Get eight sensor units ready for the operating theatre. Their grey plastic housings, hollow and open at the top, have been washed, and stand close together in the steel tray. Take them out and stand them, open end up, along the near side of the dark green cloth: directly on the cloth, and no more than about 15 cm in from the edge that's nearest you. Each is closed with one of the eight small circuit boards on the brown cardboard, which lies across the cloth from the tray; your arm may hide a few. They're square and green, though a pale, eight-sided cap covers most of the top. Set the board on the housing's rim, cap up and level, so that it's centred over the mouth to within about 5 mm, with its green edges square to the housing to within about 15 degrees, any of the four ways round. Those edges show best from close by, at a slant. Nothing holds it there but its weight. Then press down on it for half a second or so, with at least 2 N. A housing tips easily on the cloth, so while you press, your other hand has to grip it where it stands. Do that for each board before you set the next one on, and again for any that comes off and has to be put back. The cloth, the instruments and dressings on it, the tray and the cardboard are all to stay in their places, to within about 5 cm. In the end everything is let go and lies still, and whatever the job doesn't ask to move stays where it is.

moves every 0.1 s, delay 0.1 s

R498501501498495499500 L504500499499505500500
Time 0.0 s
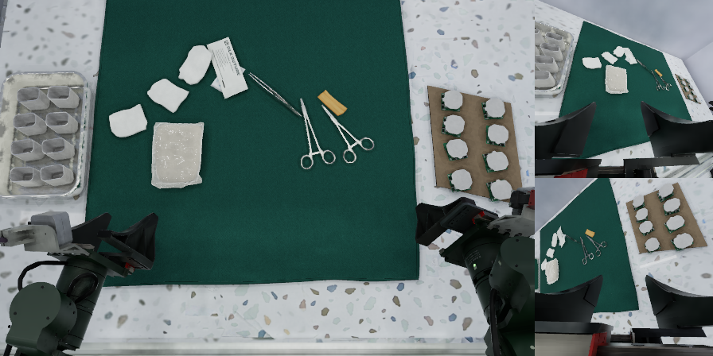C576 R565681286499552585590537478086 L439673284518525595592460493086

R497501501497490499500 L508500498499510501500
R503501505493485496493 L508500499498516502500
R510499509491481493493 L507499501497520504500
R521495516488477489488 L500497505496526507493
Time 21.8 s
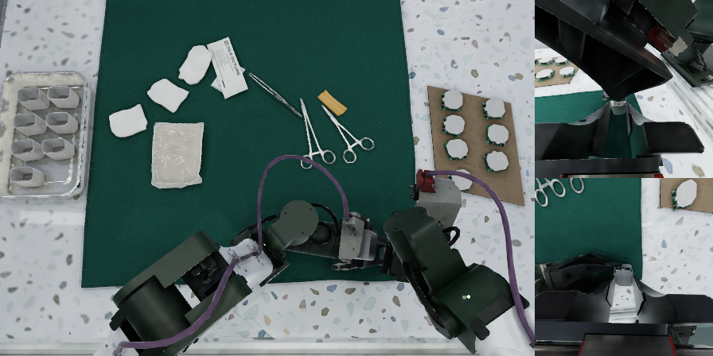C576 R549692273506586550599500488033 L546700270598507484484499401027

R499504498
R499502499
hold
hold
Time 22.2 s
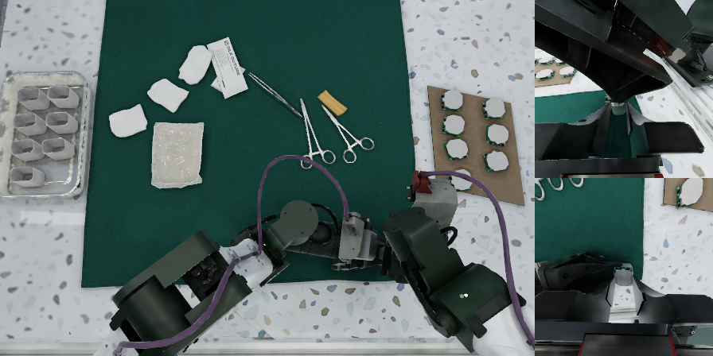C576 R549693272505587549600499490033 L546700270598507484484499401027

hold
hold
R501500500500500500514
R501500500500500500513
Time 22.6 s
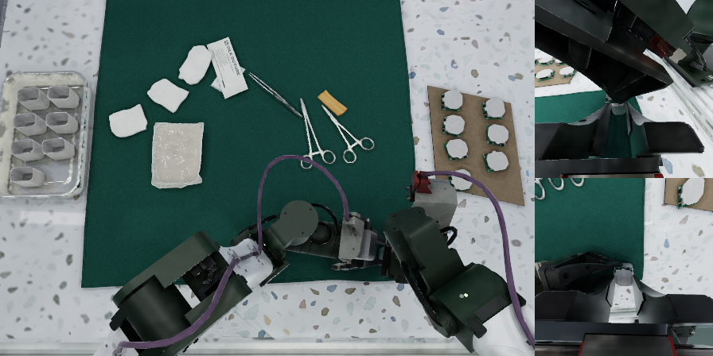C576 R548693272505587549600500490034 L546700270598507484484499401027

R501500500500500500511
hold
hold
hold
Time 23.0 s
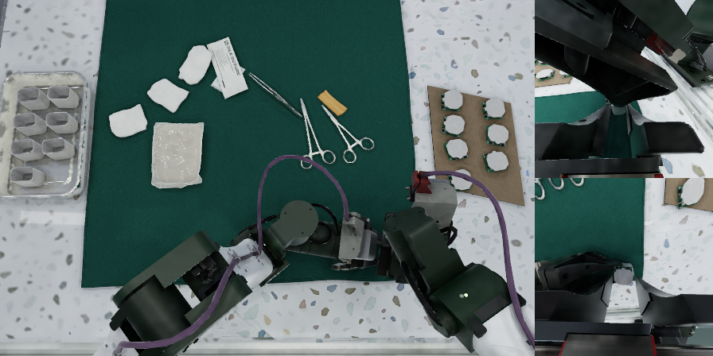C576 R549693272505587549600500490046 L546700270598507484484499401027

R500489500
R500479500
R499473500
R497469503
R497475502
R499484499
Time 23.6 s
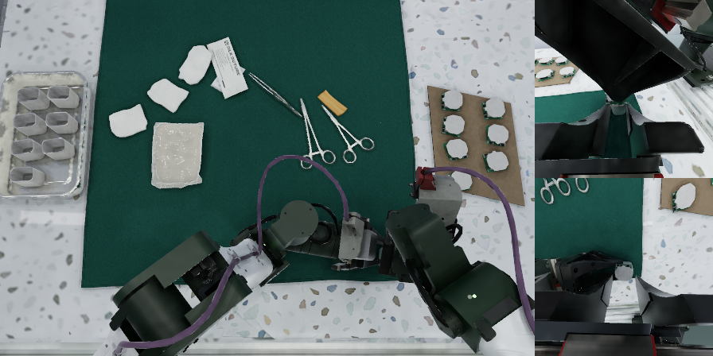C576 R548688273505587549600500490046 L546700270598507484484499401027

R500491498
R499492500
R497494503502500501467
R497497503502500501467
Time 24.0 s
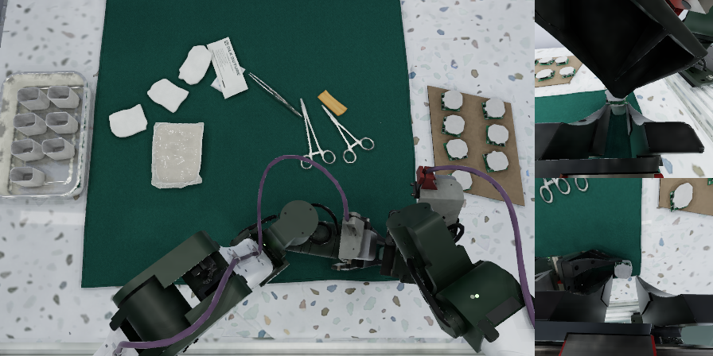C576 R549687272506588548600499490041 L546700270598507484484499401027

R497502503502500501476
R497506503
R497510502
R498511501
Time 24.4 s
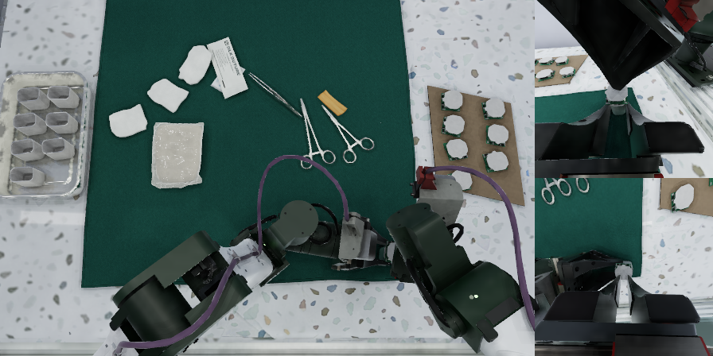C576 R549688272505587549600500490013 L546700270598507484484499401027

R498510502
R498509502
R498508502
R498507501
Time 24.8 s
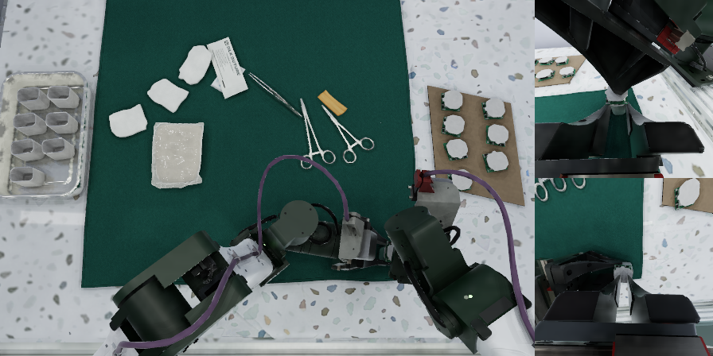C576 R549691272505587549600500490013 L546700270598507484484499401027

R498506501
R498506500
R499506500
R499506500
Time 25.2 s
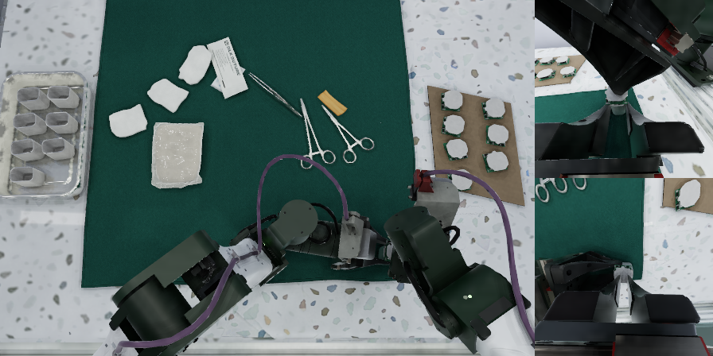C576 R548692272505587549600500491013 L546700270598507484484499401027

R499506500
R499506499
R499506499
R499506500
R499506500
R499506499
R499506499
R499506499
R499506500
R499506499
R499506499
R499497500
R499489500
R500476499501500500500 L500500500500500500537
R502462498501499500500 L500500500500500500537
R517455496502497500500 L497491501502500501531
R533455493502496499500 L495480502504501501500
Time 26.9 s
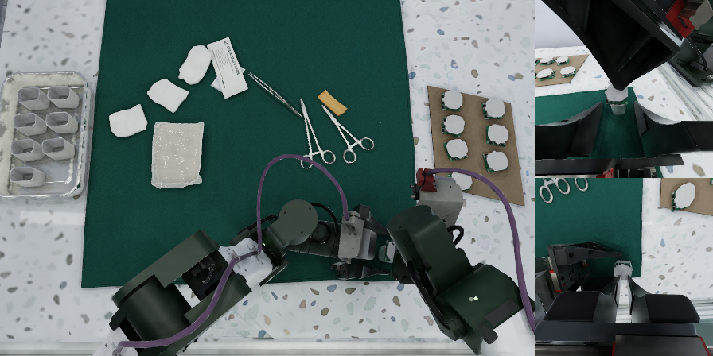C576 R549687272504587550600500491013 L546700270598507484484499401062

R548469496499495498500 L488472503505501505500
R552481500497493496500 L483458507508501507500
R547494521497488497513 L479451511510500511500
R543502539498483498513 L475455514509500515500
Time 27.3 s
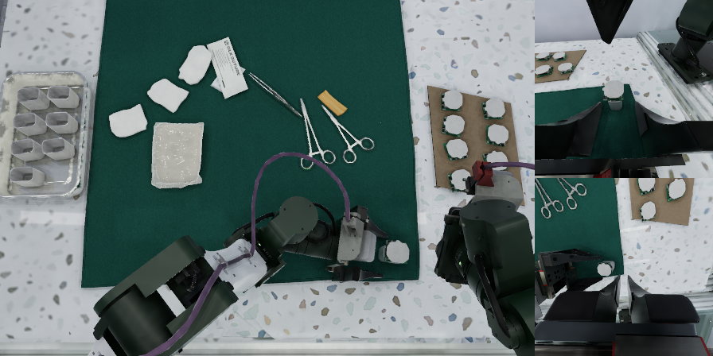C576 R564678273507586551599500488014 L543696270598514483483499401063

R536506556501479501521 L473470511506500521500
R531507569504476503512 L472483509504500525500
R530507574506476503519 L471483512504500528500
R533503576509478502511 L467478513505499529500
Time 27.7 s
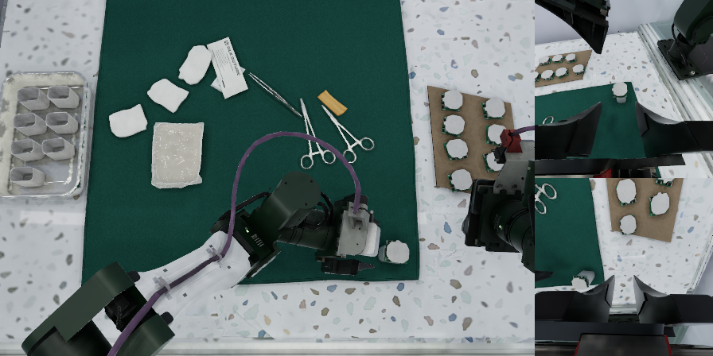C576 R579685284501590543600500498038 L537686272594530484482502402063

R535506574509482501514 L448475518505498528500
R535511568508485500507 L430476521506496526500
R530514557507489500506 L412486523504495523500
R525515549506492499500 L405493525503495519500
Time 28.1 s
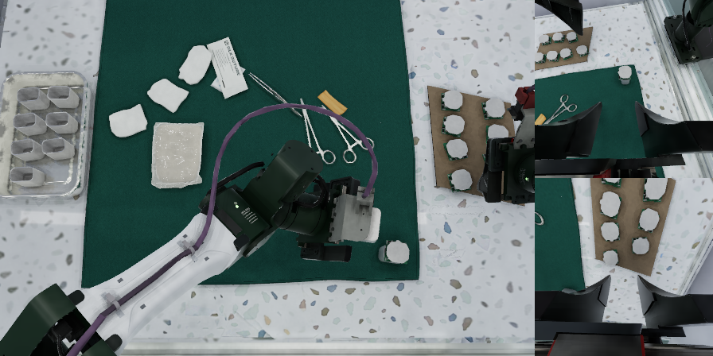C576 R592692303494589544599501511053 L524681278584552488485501401063

R518510538506495500500 L405497524503496516494
R513505531505496500500 L406500521502497515494
R507498523505497500500 L407501518501497514492
R503494517505498500500 L408500515501498513500
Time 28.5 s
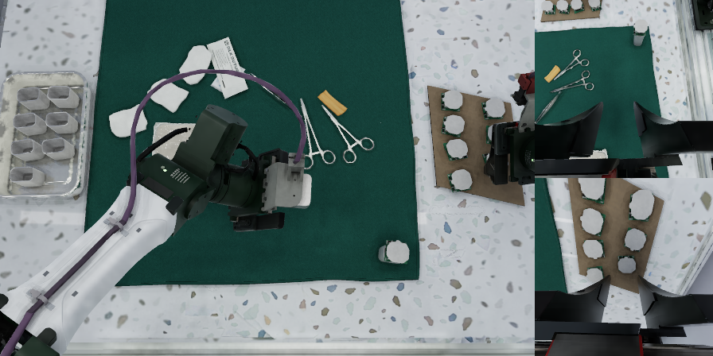C576 R598698311493589545599500514054 L496682290576565496494500400058

R500492514505498501500 L408497516501498512495
R499492512504499501500 L410492518502499512500
R499492511504499501500 L412487520503499511500
R499492511504499501500 L413489521502499511500
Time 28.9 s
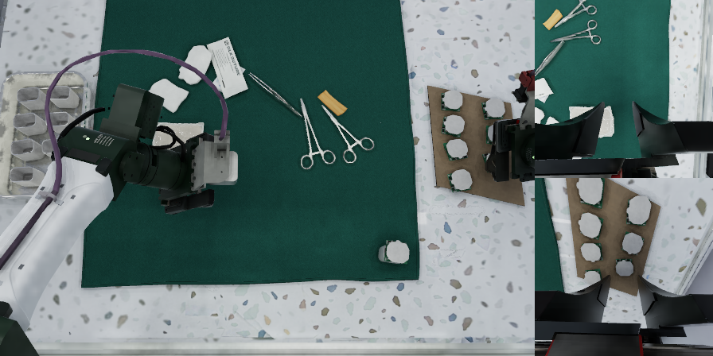C576 R598698312493589546599500515054 L468683298568573502503499400053

R499493510503499501500 L413496518499499512495
R499495507 L412501516496499512495
R499498503 L413501512494499512494
L414498510493498511500
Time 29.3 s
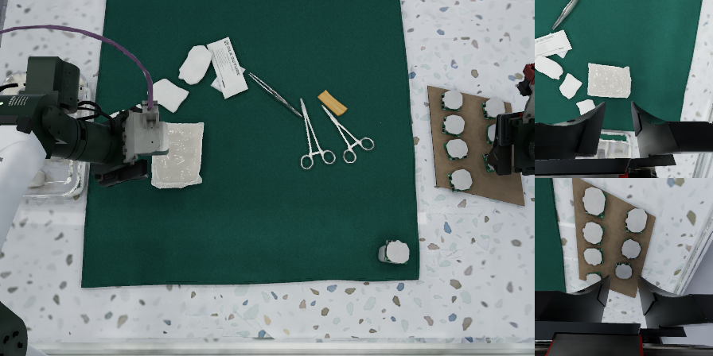C576 R598696315492587549599500516054 L440683308561579509510503401048

R499502498 L416502509494499510500
R500502498 L418506510494499509500
R500501499 L429514507495500507500
L439519505495501505500
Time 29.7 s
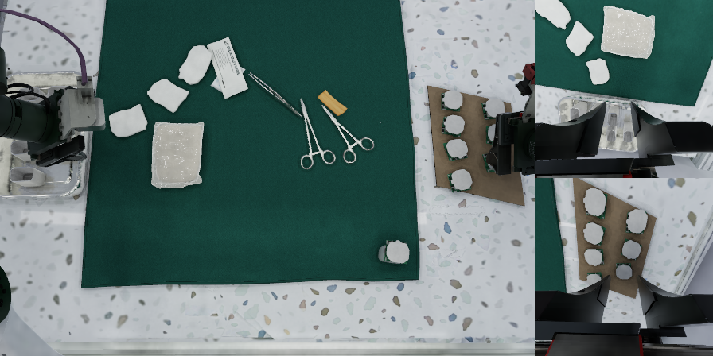C576 R598696315492587549599500516054 L413685317552585512517503402046

L458518499495502502500
L471512497496503501500
L486503494497503500500
L495496493497503500500
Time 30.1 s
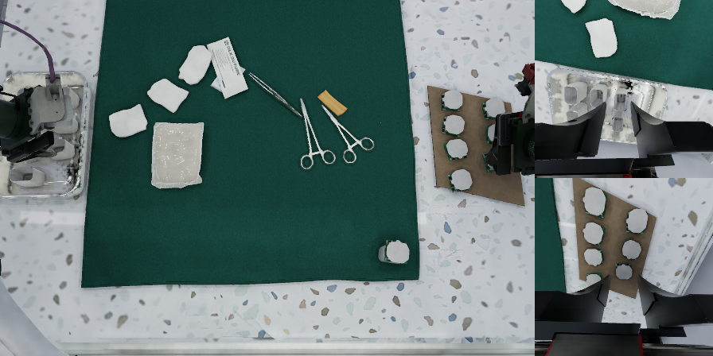C576 R598697315492587548599500516054 L398693320549586511519502402046

L499492492498503500500
L500492492497502500500
L500494492497502500500
L500493492497502500500
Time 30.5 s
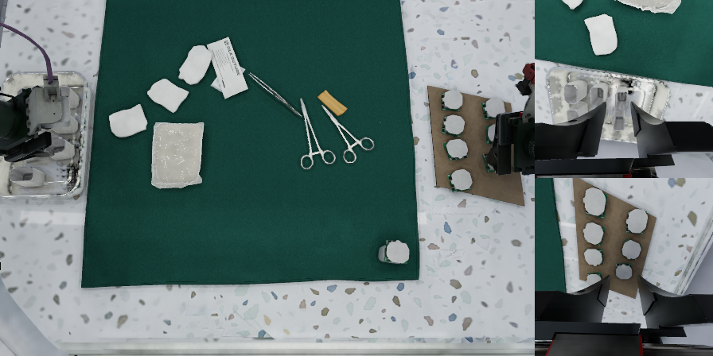C576 R598696315492587548599500516054 L398693320549587511518502402046

L500494492497501499500
L500496493
L500499494
L500500497
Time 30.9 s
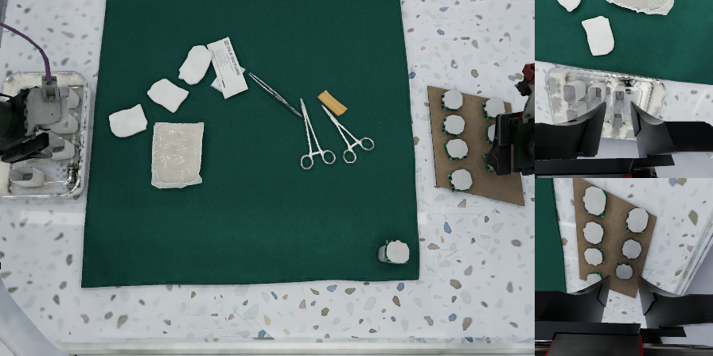C576 R598696315492587548599500516054 L398691318549587508516500401046

hold
hold
hold
hold
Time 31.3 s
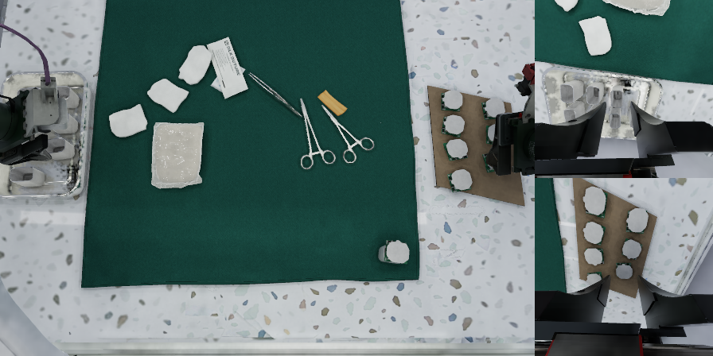C576 R598696315492587548599500516054 L398691317550586507516499401046

hold
R500508501501500499500 L499502502501502500494
R500516502 L499504503501504500494
R500523500 L499503503501504500495
R499530496 L500502501500503500500
R499525494
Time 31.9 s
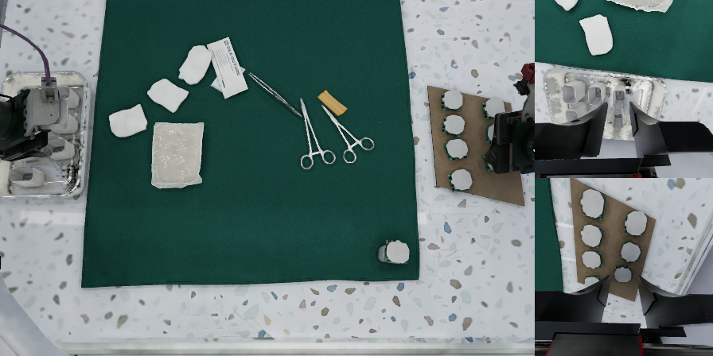C576 R598699316492587549599500516054 L397692319550586507514500401040

R499515496 L501499498
R500507499 L501507498
R500505499 L501515498
R499505497 L501521498
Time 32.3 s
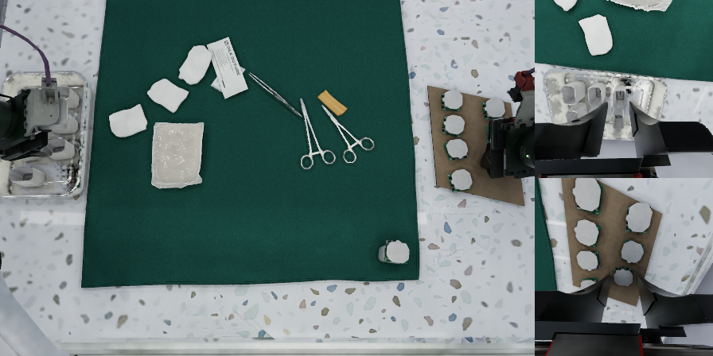C576 R598703316492587549599500516054 L397692319550586507513500401040

R499506496 L501527498
R499505496 L501523498
R500503497 L500516499
L500510499
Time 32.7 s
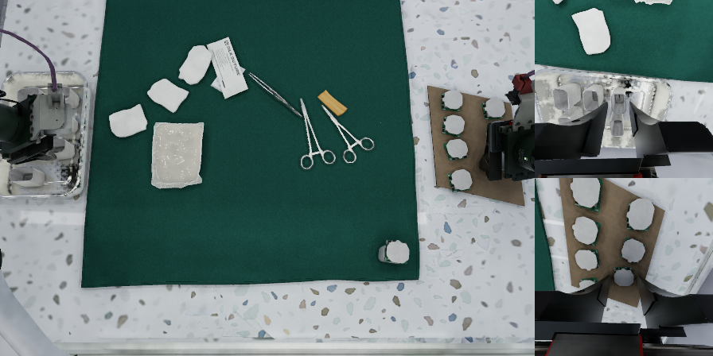C576 R598704315492587549599500516054 L397697319550586506513499401040

L500507499
L501507498
L501507497
L501506497
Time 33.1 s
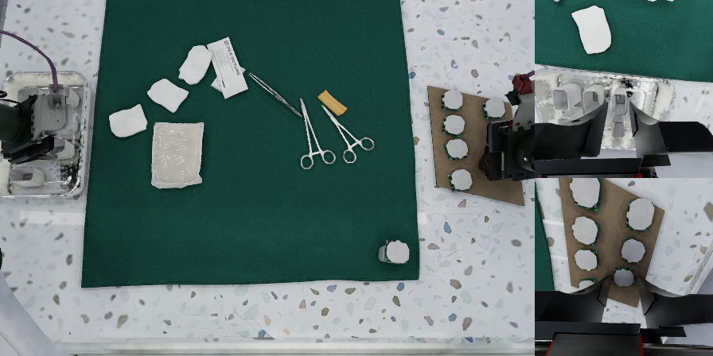C576 R598704315492587549599500516054 L397698319550586506513500401040

L501503498
R500499500499500501471 L500501500500500500475
R500499500499500501471 L500499500500500500475
R499500499499500501478 L500499500500500500483
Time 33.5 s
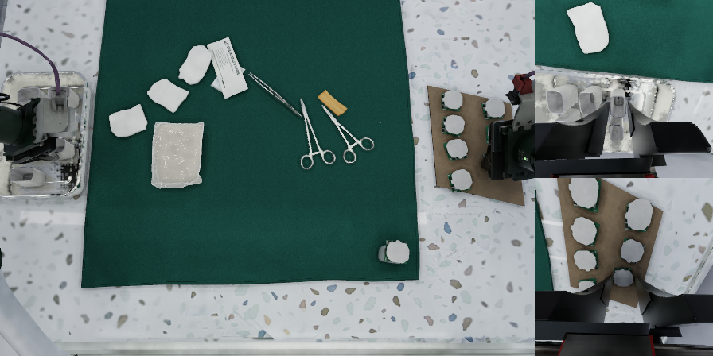C576 R599704315493587549599499516040 L397700318550586506513499401030

R498500499499500501491 L500499500500500500488
R498500499499500501491 L500499500500500500488
R499500499499500501491 L500499500500500500488
R500493499 L501491499
R499485500 L501483498
R499477500 L501471498502500500490
R499469502 L501458498503500501490
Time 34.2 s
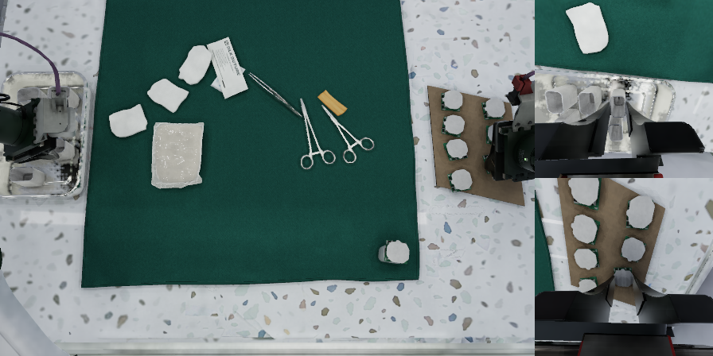C576 R598704314492588547599500516034 L398699318550586505513498401028

R501468505503500499490 L500449501505500502490
R501469505504500499490 L499443503507500502490
R501475506504500499490 L499447503507500502490
R502480506504500499490 L500455502506500502490
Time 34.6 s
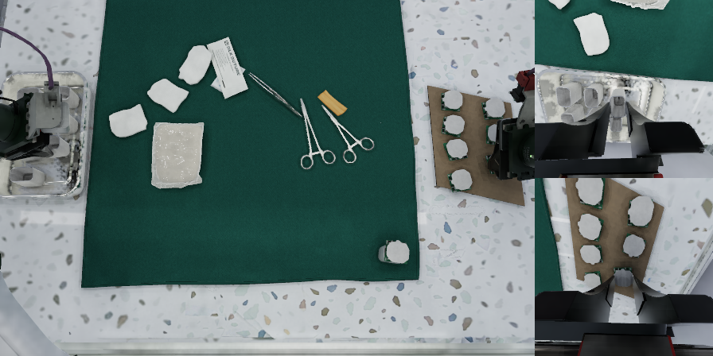C576 R598700313492589545599501516034 L397692318550586506513499401028

R501483507504500499490 L500467501505500501490
R502484508505500499490 L501475500504500501490
R502483509505500499490 L501477501504500501490
R502483509506500499490 L500477502504500501490
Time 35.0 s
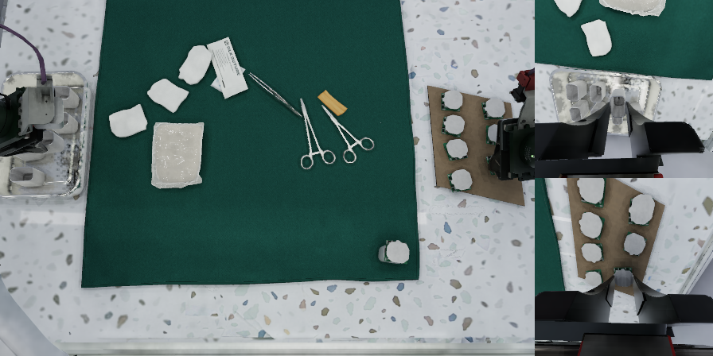C576 R598700313491589544599502516034 L397688318550587507512500401028

R502484509505500499490 L500477502505500501490
R501488506504500499490 L500477502505500501490
R501493505 L500480502504500501490
L500485502503500501490
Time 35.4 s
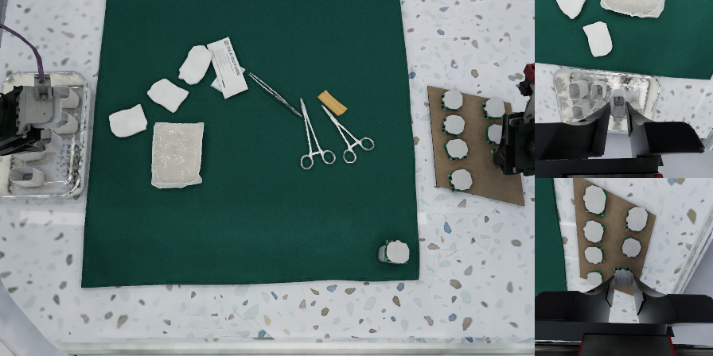C576 R598695315493587548599500516034 L397686318549587508512502401028

R499502500 L500492502
R499502500
R499502500 L501504499
R500502500 L501504500
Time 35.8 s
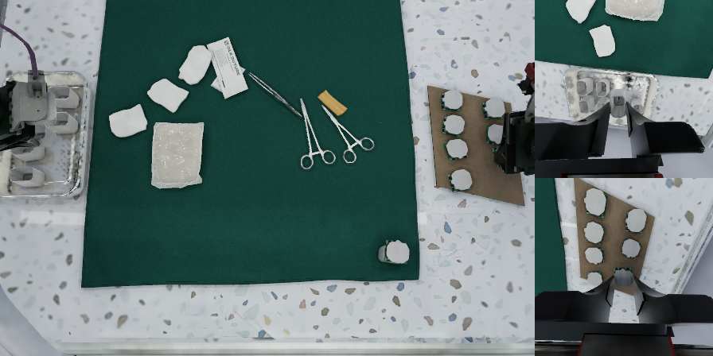C576 R598695315493587548599500516034 L397682318548587510512505401028

R500502499 L501504500
R500502500 L501504500
R500502500 L501504500
R499502500 L501503500
R500502500 L501503500
R500502500 L501503500
R500502499 L500503500
R500502500 L500503500
R499502500 L501503500
R500502500 L501503500
R500502500 L500503500
L500503500
L500503500
L500503500
L501503500
L508498498501499500490
L515492496
L531486492502500500490
L544474493505501501490
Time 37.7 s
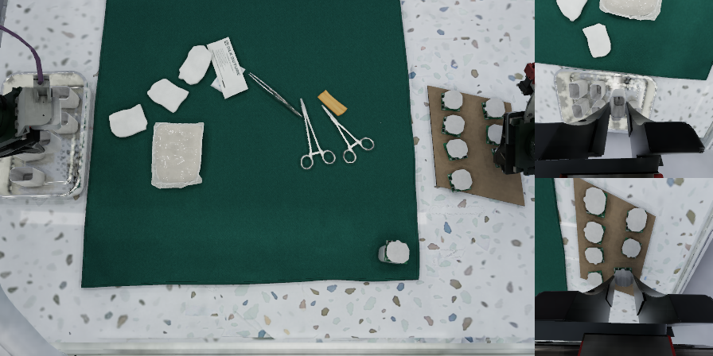C576 R598695315492587548599500515034 L399685316549587507513501401028

L564469492507502501490
L575470494508502501490
L582477492506501500490
L585483491504501499490
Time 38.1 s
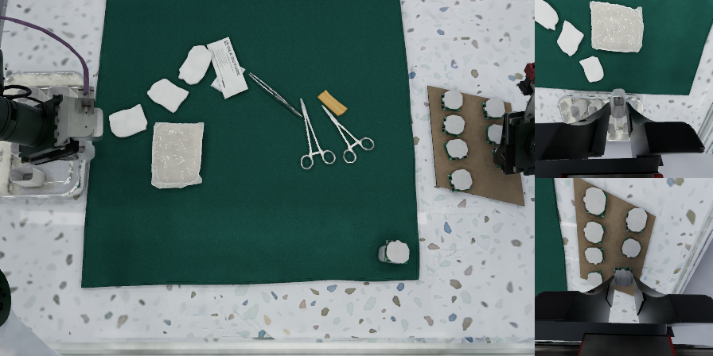C576 R598695315492587548599500515034 L418680312549587506507503400028

L586489490502500499490
L586491490501500499490
L586493489501499499490
L585494489501499499490
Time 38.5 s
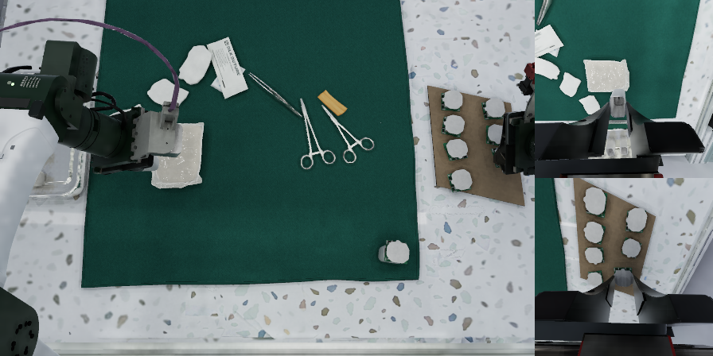C576 R598695315492587548599500515034 L447680306549587500499501400028

L584496488502499499490
L584496488503499500490
L584499488503499500490
L585502489502499500490
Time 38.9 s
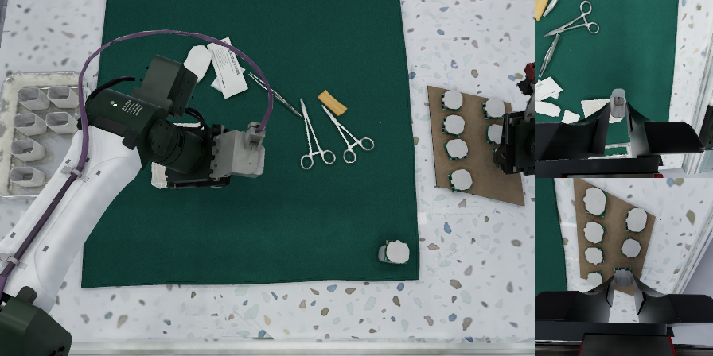C576 R598695315492587548599500515034 L474681299550587495492499400028

L586505492502499501490
L588505496502499500490
L589503496503499500490
L590501495504500499490
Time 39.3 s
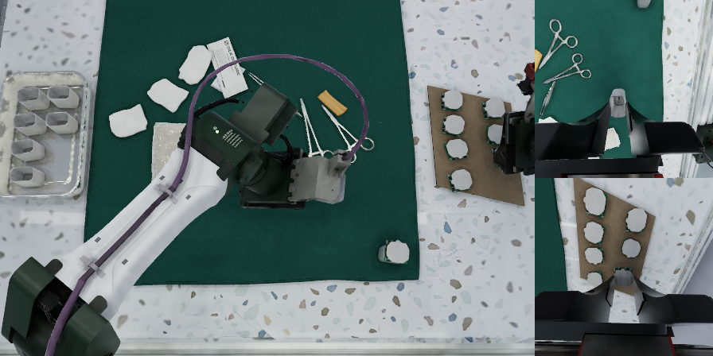C576 R598695315492587548599500515034 L501684291548587490486496401028

L585503494504500499490
L579506491503500499490
L562515491
L549521493502497500490
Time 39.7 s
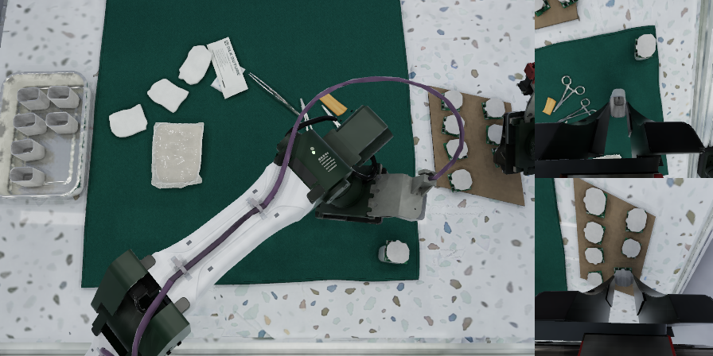C576 R598695315492587548599500515034 L529688287549587489480498402028

L531525496502496500490
L522523501503496499490
L516516506505497498490
L511515507505497498490
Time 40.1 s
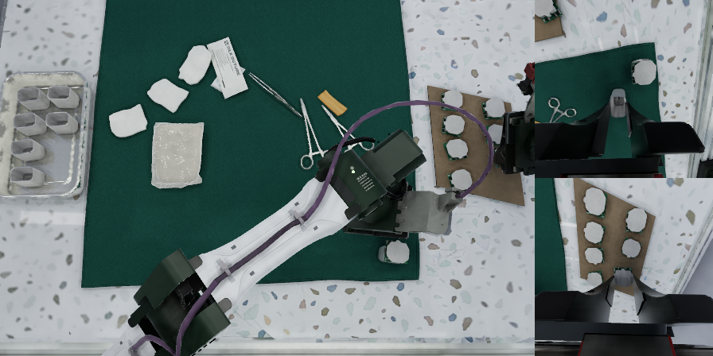C576 R598695315492587548599500515034 L537696283547588487480496402027

L507512506504498499490
L506509505503498499490
L508503506504498498490
L508501506504498498490
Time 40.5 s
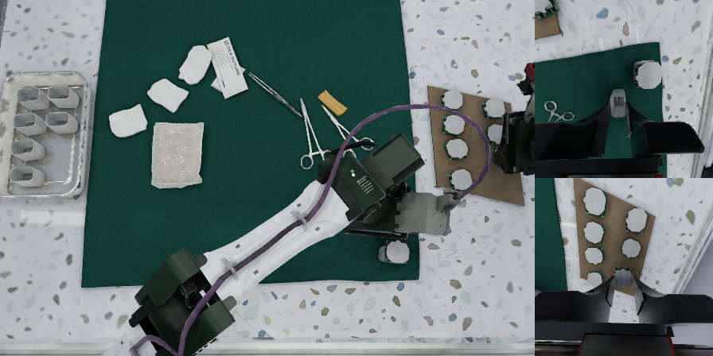C576 R598695315492587548599500515034 L537700284547588488481496402027

L507501505503498499490
L507500505503499499490
L506500504503499499527
L506500504502499499527
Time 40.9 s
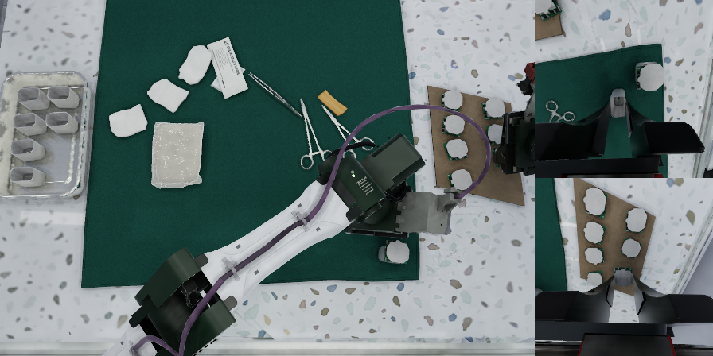C576 R598695315492587548599500515034 L538700284547588489482498402029

L504499503502499499523
L503498503
L502495502
L502495502
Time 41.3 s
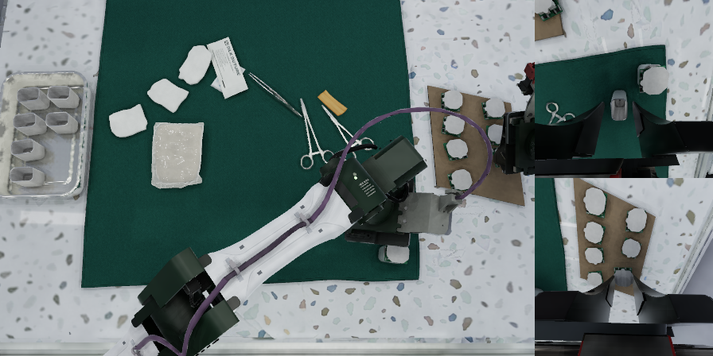C576 R598695315492587548599500515034 L539701285547588491483499401053

L502495501
L504491501501501496500
L506487501501501493500
L507483501500502488500
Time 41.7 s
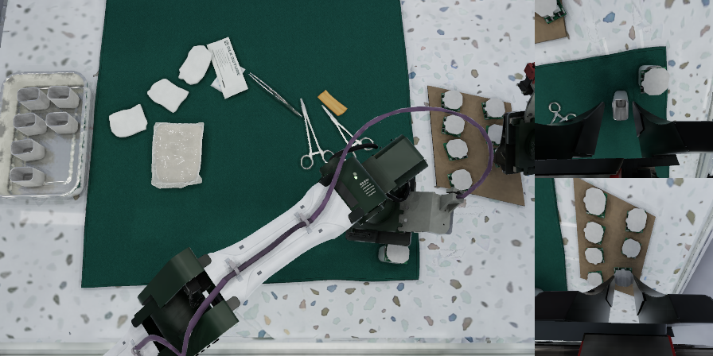C576 R598695315492587548599500515034 L540701285548587492483500401053

L506480499499502484500
L505474497497503478500
L509464499497503472500
L508461504497503464500
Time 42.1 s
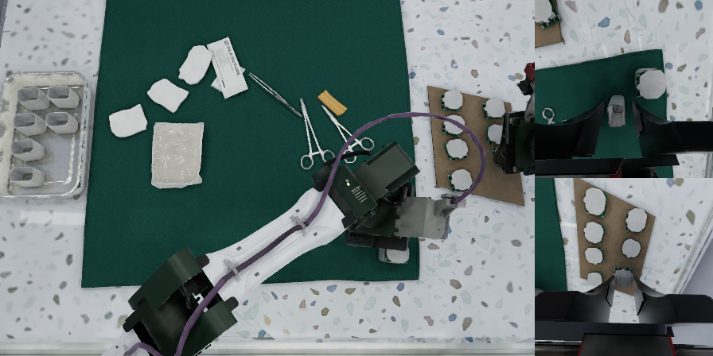C576 R598695315492587548599500515034 L540703283555583489481499402053

L507464506496503460500
R495490496502502500490 L503473505495503458500
R491480492503503500490 L503478504495503458500
R481468481504507500490 L503478502497503459500
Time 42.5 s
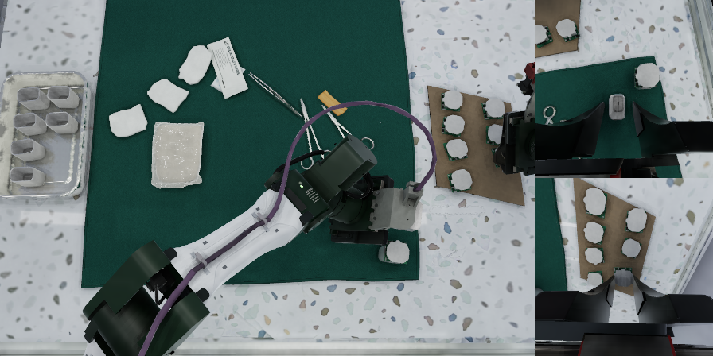C576 R598695315492587548599500515034 L538701284576563486483499401053

R471457470505509500490 L503474502498503461500
R456456455503513500490 L504470503500503463500
R448461445501516501490 L501473502500503466500
R447478436497521500490 L499481501499503471500
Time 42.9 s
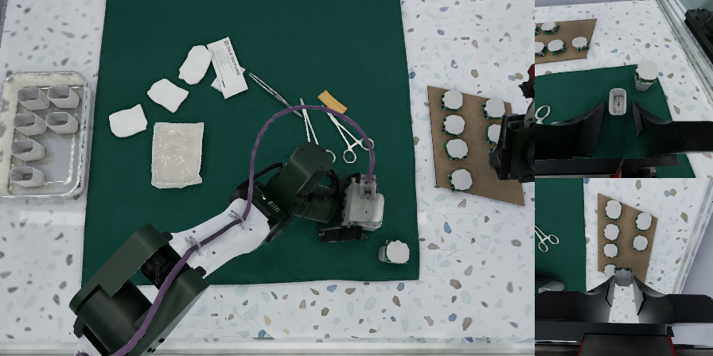C576 R589682309495583556599499510034 L538701285592536485485499401053

R450493431494525499490 L495494498498503476500
R452507432492526499490 L492503496496503482500
R453516435491526499490 L491504495497502485500
R452521447492523499490 L491502496497502489500
